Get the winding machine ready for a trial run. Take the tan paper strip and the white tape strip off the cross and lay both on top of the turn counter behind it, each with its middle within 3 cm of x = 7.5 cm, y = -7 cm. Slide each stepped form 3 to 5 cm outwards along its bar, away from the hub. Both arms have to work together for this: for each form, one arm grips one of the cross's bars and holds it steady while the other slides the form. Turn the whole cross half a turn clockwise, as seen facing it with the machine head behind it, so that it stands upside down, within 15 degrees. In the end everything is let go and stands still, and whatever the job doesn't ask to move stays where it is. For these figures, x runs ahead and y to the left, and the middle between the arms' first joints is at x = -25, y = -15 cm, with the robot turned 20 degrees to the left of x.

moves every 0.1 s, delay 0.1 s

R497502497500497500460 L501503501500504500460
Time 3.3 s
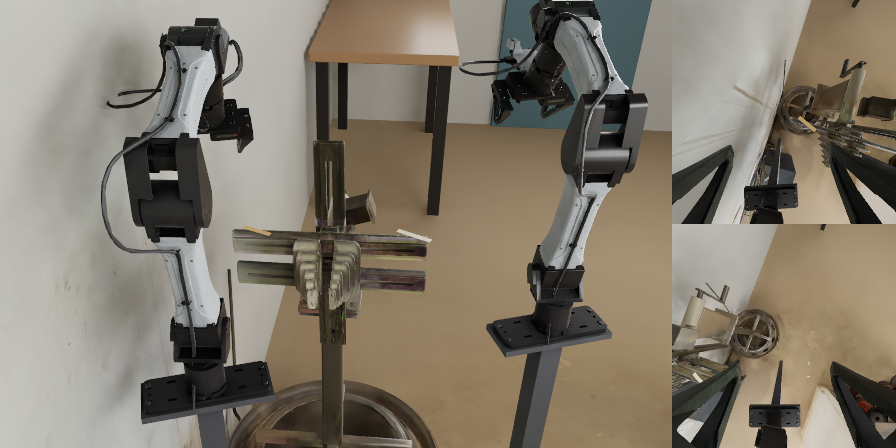C530 R591625563487588546596500526099 L445626525490588547598500522098

R493504494500495500460 L502505501500508500460
R487507487501490501463 L504508503500516501471
R482507482503486501480 L506509504501522501489
R478505478504483502491 L509510503502527501495
R476505478504482502500 L510509501502529501500
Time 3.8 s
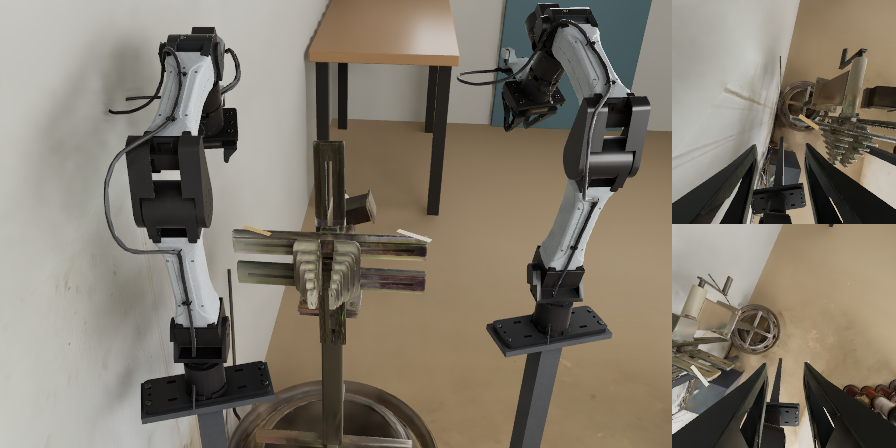C530 R588628560484588544594500534040 L445631527495589545599501510049

R476507478503481503500 L511508501502531501500
R476508479503481503500 L512508502503531501500
R476508479503481503500 L512508503503532501500
R475507478503481503500 L513509503503532501500
R475508478503481503500 L512509505504532501500
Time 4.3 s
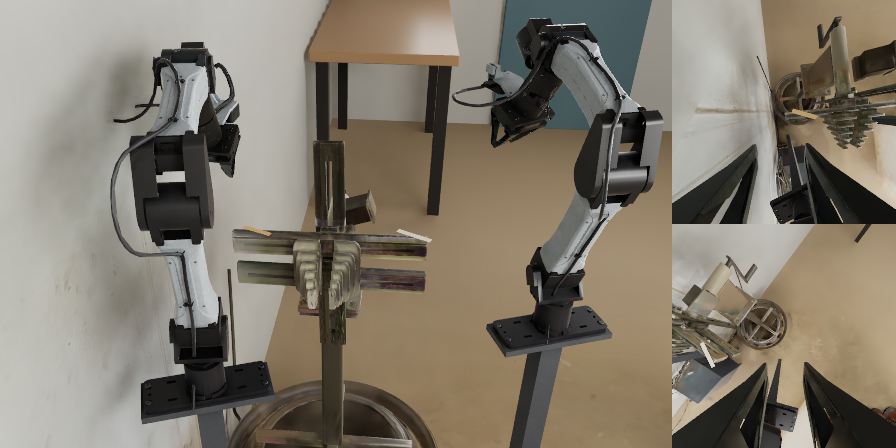C530 R579633551473587541583500555040 L448637527511590542597501474049

R476509479503481503500 L512511505503532500500
R476510479502481503500 L511513506502532500500
R476510479502481503500 L512513506502532500500
R475511479503481503500 L512513506503532500500
R475512479503482503500 L511513505503532500500
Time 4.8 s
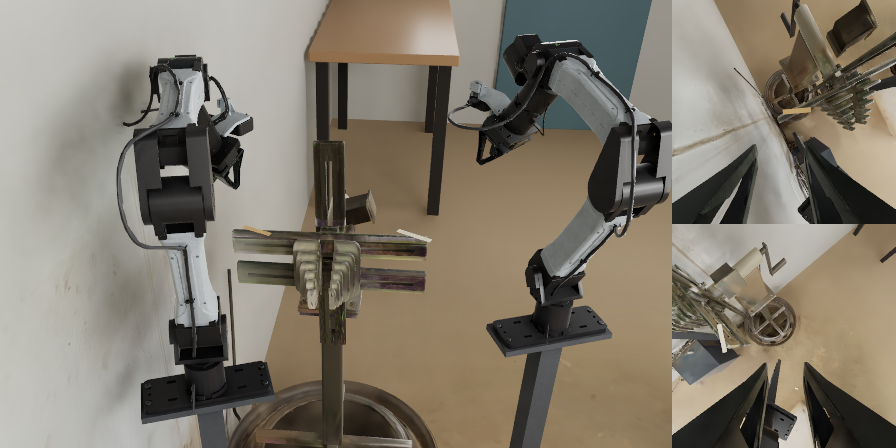C530 R571638544464586536570500571040 L451643528523591536583501445049

R476513479502482503500 L510513504503531500500
R477513480501482503500 L510514504503531500500
R476515480501482503500 L510514503502531499500
R476515480502482503500 L510514503502531499500
R476516480502482503500 L510513504502531499500
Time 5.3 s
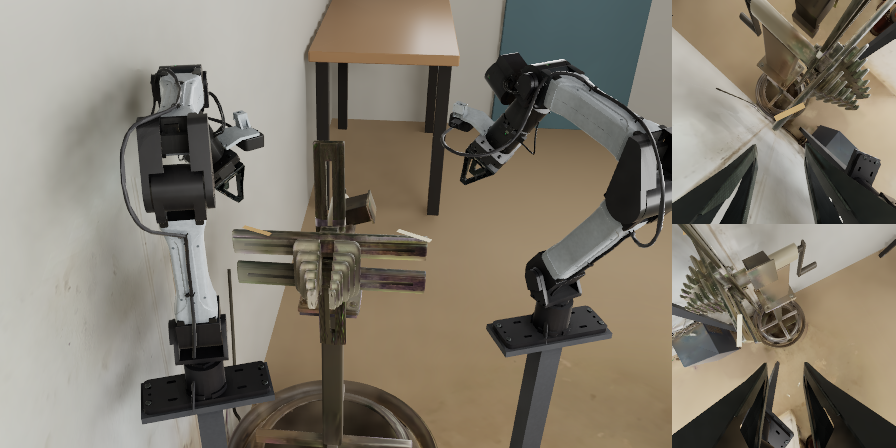C530 R562645537456585528552499585040 L454650529533591524559500419049

R477516481501483503500 L509511505504531499500
R476518481501483503500 L508509506505531498500
R476519481501483503500 L509507507506531498500
R484511485500488502500 L507500508507523498500
R487510486500489502500 L507499509507521498500
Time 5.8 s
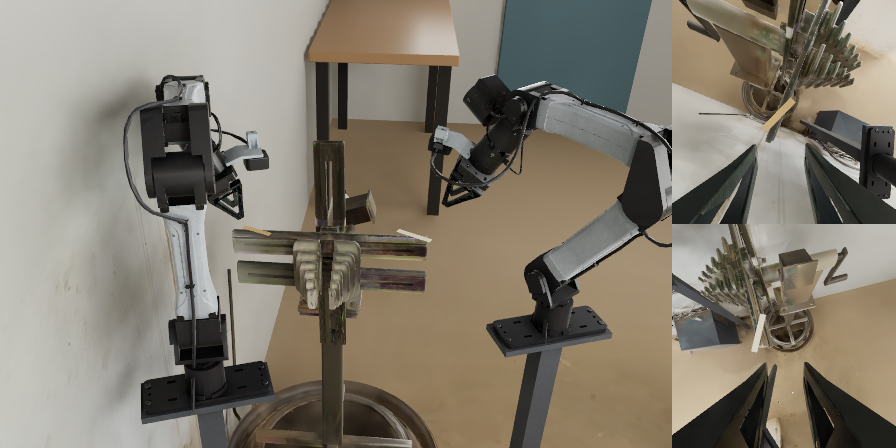C530 R553653531449584520533497595040 L456658529539592509528497404049

R486509488501489503500 L507498508506520498500
R485512486500488503500 L507500508505519498500
R489507489499491502500 L507498507505515498500
R491506490499492502500 L507496507505513498500
R490506491500492502500 L507495507505512498500
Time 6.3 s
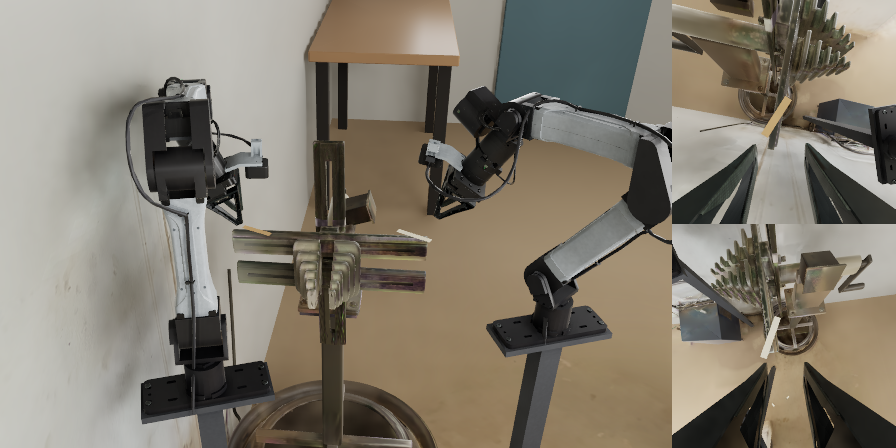C530 R548657528447583515522496598040 L456661530540592502509498400049

R490507491499492502500 L507497508504512498500
R491507491499493501500 L506498507504511498500
R491507491499493501500 L506497507504511498500
R492507491499493501500 L506497507504511498500
R493506492499493501500 L506497507504510498500
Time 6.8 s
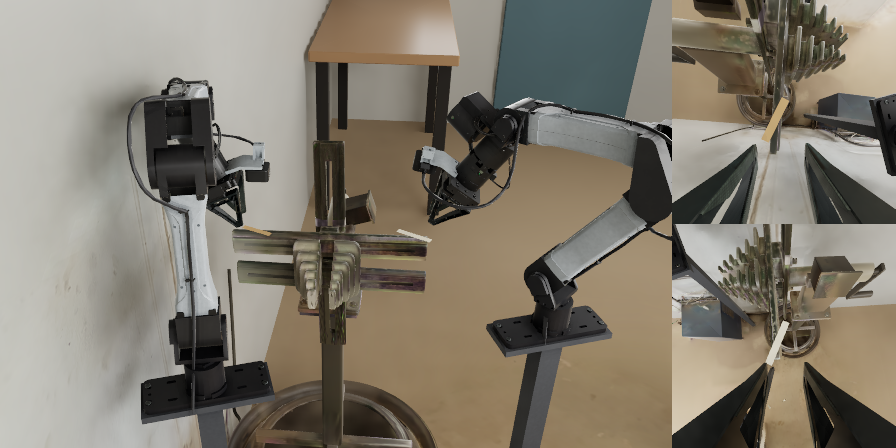C530 R546659526445583512515496599040 L457663530541591497498498400049

R494504493499495502500 L505496507504508498500
R495502494499496502500 L505494506504506498500
R497502495498497502500 L504493506504504498500
R497501495498497502500 L504493506503503498500
R497501495499497501500 L504493506503503498500
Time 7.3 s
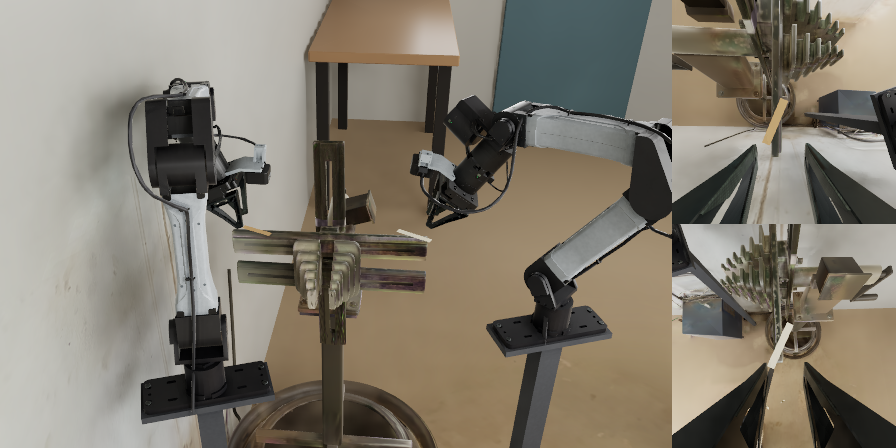C530 R545660525445583510512496599040 L457663531541591497493499400049

R497501496499497501500 L505495504503503498500
R498501497 L504497502
R499500498 L503498501
L501499501
hold
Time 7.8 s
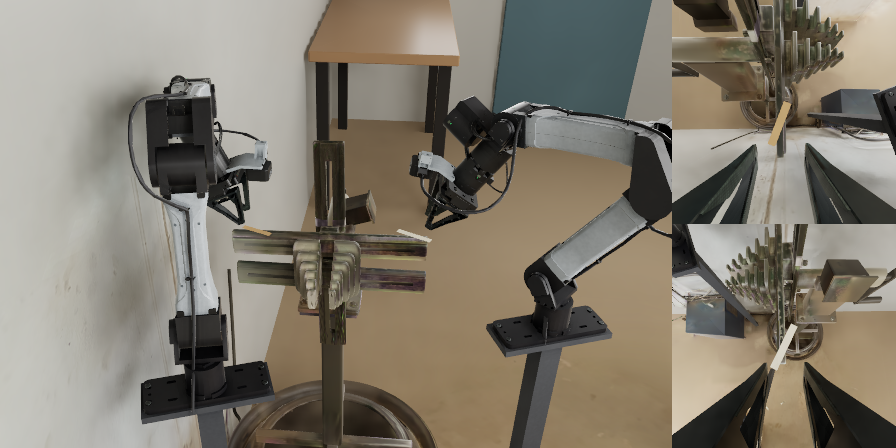C530 R544660524444582509510497599040 L458662532542591497490502400049

hold
hold
R494507500 L505507500
R489513500 L509513500
R489516499 L511517498
R493515500499503498500 L510518494496498500500
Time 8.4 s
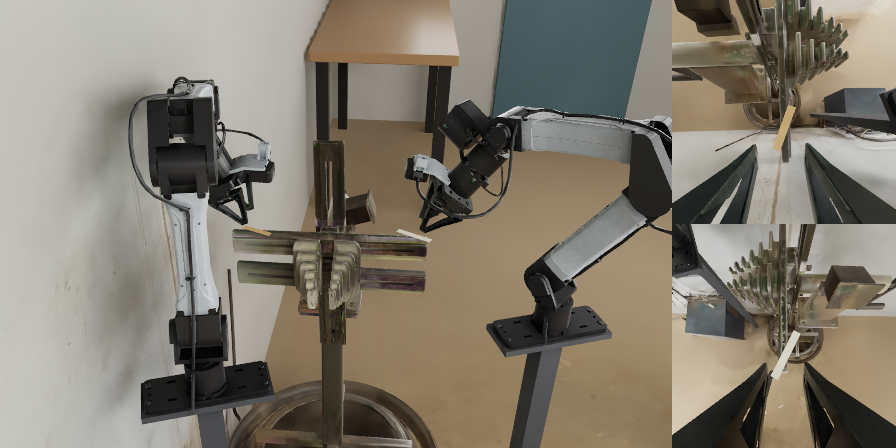C530 R541663524442581507507496600040 L460663533542591499488504401049

R495512502499504498500 L507515494496497500500
R496511503500504498500 L506514494497497500500
R498508503500504498500 L504512494497497500500
R498508503500503499500 L504511493497497500500
R498508504501503499500 L504511494497497501500
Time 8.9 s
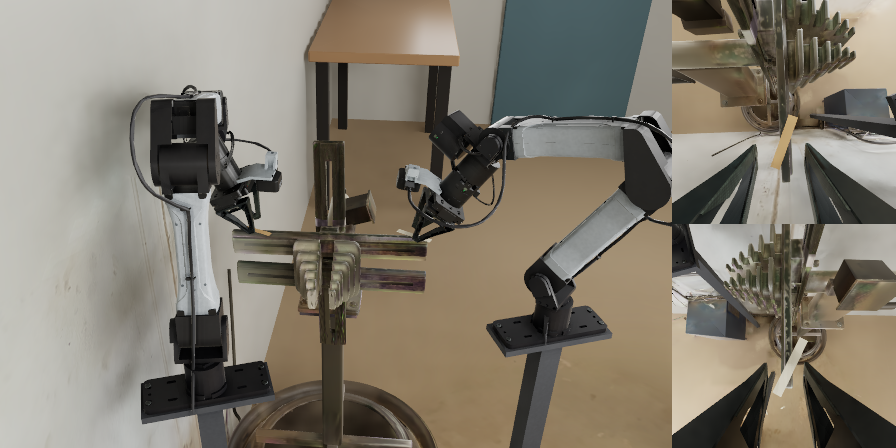C530 R538667524443582506507497600040 L463668533542591498488503401049

R498509503500503498500 L504512494497497501500
R498508502500503498500 L504511494498497501500
R499505503501503499500 L501508494498497500500
R501503503501503499500 L500505493497497500500
R502502503501503498500 L500503494498497500500
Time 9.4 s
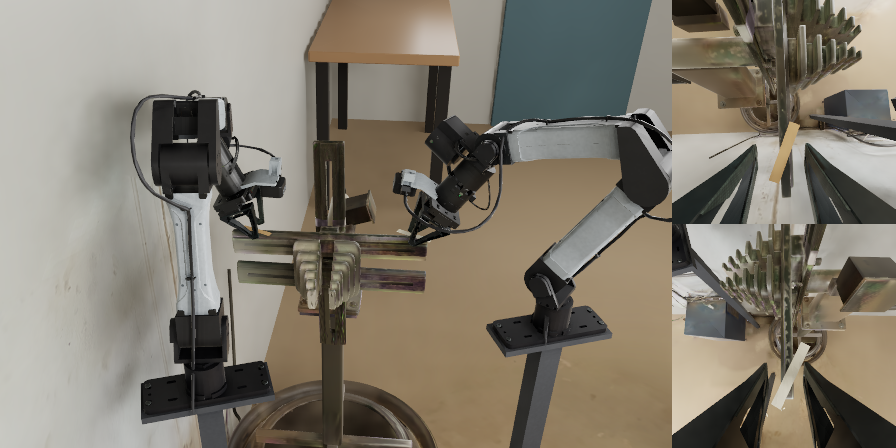C530 R537669524443582506508498600040 L464671533542591497488503401049

R501501503501503499500 L500503494498497501500
R501501503501503499500 L500503494498497501500
R501501503501503499500 L499501496
R501500502 L499499498
R501500502
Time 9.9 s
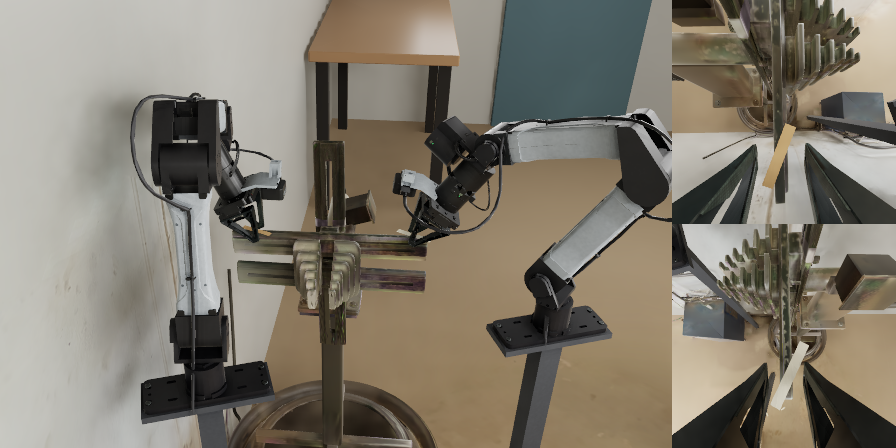C530 R537670524443582508509497600040 L464672531542591496491500400049

hold
hold
hold
hold
R500499500500499500495 L499501500500501500495
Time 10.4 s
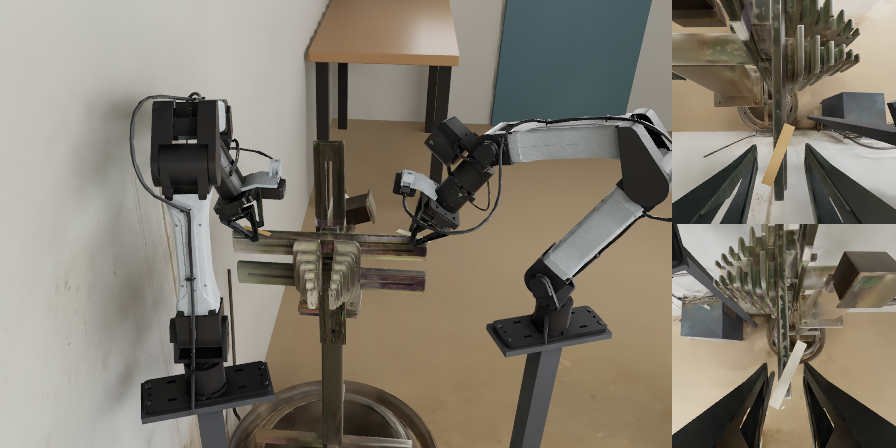C530 R537670525444582509511497599040 L464671531542591497491501400049

R500499500500499500495 L500501500500501500495
R500499500500499500490 L500501500500501500490
R500499500500500500490 L500500500500500500490
R500499500500500500490 L500501500500500500490
R500499500500500500490 L500501500500500500490
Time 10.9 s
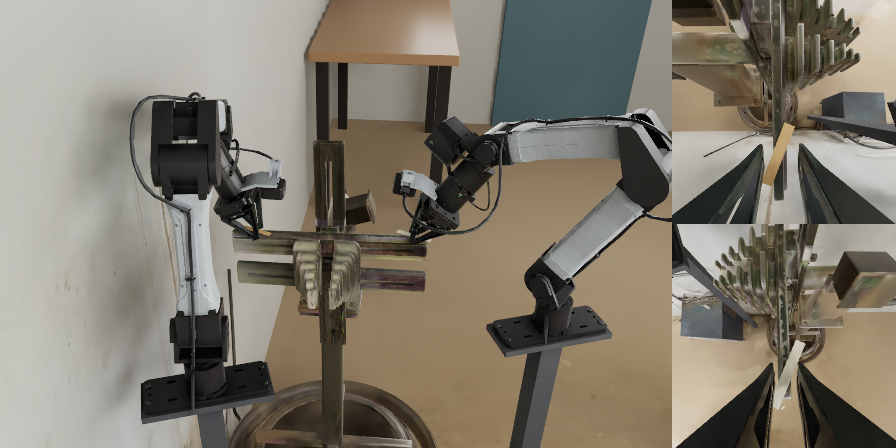C530 R537670525444582509511497599024 L464671531542591497491501400034

R500499500500500500490 L500500500500500500490
R500499500500500500491 L500500500500500500490
R500499500500500500493 L500500500500500500490
L500500500500500500490
L500500500500500500491
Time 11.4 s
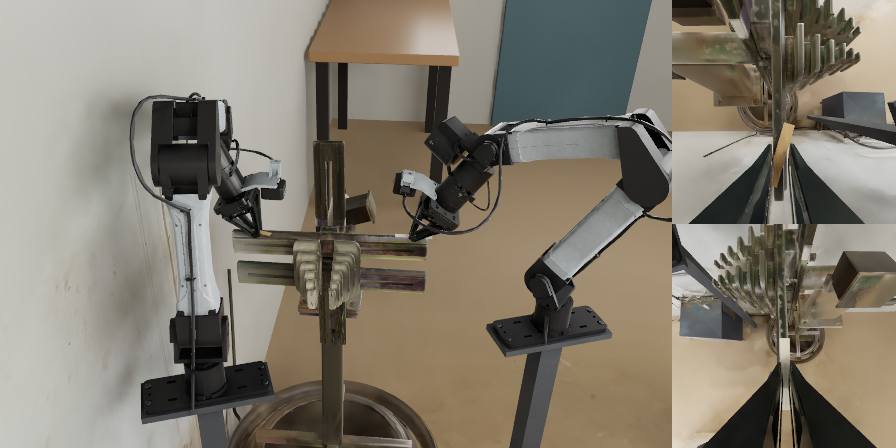C530 R537670525444582509511496599011 L464672531542591497491501400015

L500500500500500500495
hold
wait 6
R502497499 L497498500
R505495499 L493496501
R509489498 L489489501
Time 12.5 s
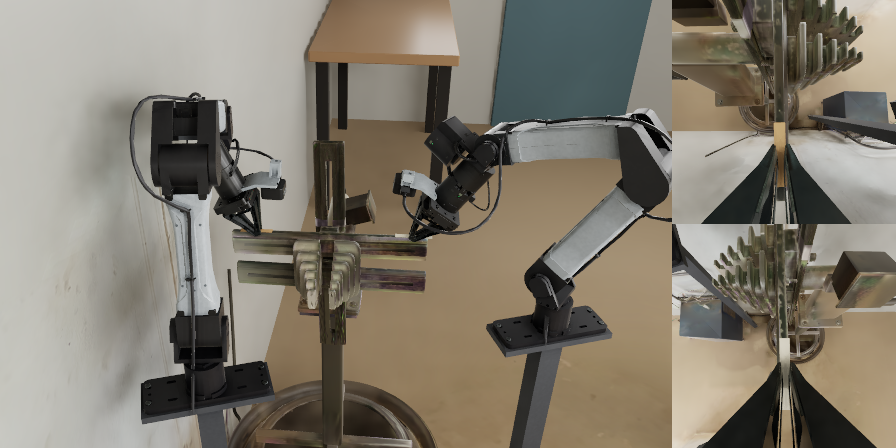C530 R537670525444582509511496599011 L464672532542591498491502400010

R514483498 L485482502
R512472504 L487474513503501496500
R506463511501499501500 L492471528507501492500
R498467521503498501500 L504479542510502488500
R495479527503498500500 L514490545508502485500
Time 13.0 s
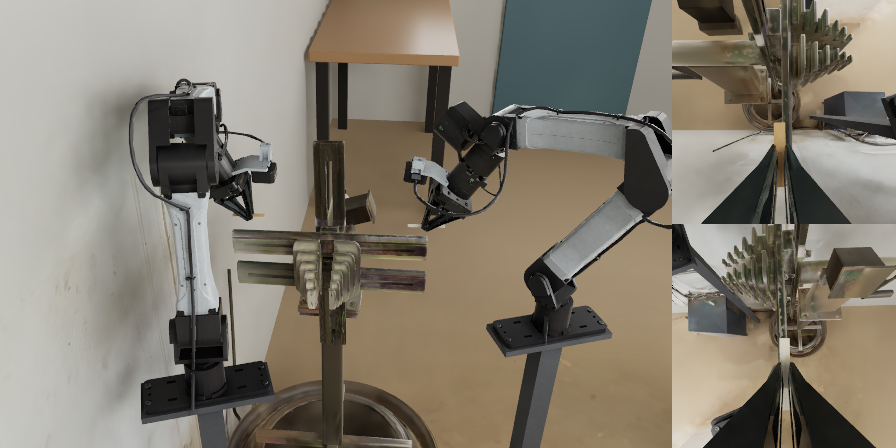C530 R542660527446584507511498599010 L461662537545589502491506401010

R498491526502498497500 L520496544507502484500
R499493526501498497500 L527497542505502485500
R498491527502498498500 L533495540503501487500
R498491527502498498500 L538496538501501487500
R498494519502498498500 L529497528500500490500
